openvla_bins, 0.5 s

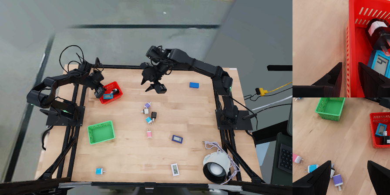R -6 -56 905, -59 60 54, -48 -80 36, 42. L -271 -57 1116, 56 25 79, 47 69 -55, 19. Camera 1046, 3 -39 -92

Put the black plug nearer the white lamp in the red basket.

128 128 128 128 128 128 139 120 119 108 128 128 128 63
